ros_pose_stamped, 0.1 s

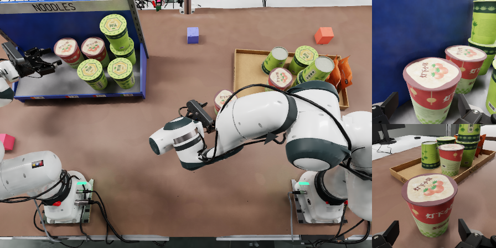R 318 -99 90, 59 -67 -45, -76 -64 -3, 90. L 560 607 170, 64 -70 -33, -73 -68 2, 90. Camera -91 13 1034, 35 1 -94, 0 -100 -1
right_pose: {position: {x: 0.3183, y: -0.0992, z: 0.0904}, orientation: {x: 0.770, y: -0.367, z: 0.479, w: 0.207}}
right_gripper: {position: 0.0898}
left_pose: {position: {x: 0.5600, y: 0.6068, z: 0.1700}, orientation: {x: 0.748, y: -0.321, z: 0.529, w: 0.239}}
left_gripper: {position: 0.0895}

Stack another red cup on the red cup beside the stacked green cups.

right_pose: {position: {x: 0.3336, y: -0.1189, z: 0.1573}, orientation: {x: 0.762, y: -0.443, z: 0.416, w: 0.224}}
left_pose: {position: {x: 0.5475, y: 0.5730, z: 0.2589}, orientation: {x: 0.728, y: -0.367, z: 0.510, w: 0.274}}
left_gripper: {position: 0.0898}
